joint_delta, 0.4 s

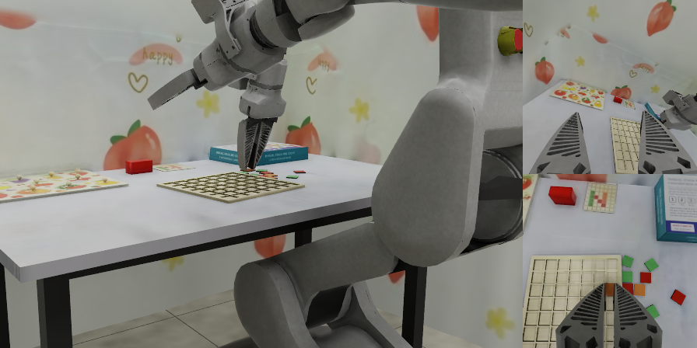R joints 21 -16 -130 -92 163 -16 -45, 542 -14 37, 26 4 -96, 15 -99 0, 16. L joints 156 4 -13 -168 -37 25 9, 369 240 207, 94 -4 -34, 8 -94 34, 119. Camera -440 707 230, 78 -60 -18, -61 -79 1

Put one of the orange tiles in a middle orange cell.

R470530537514505520462497
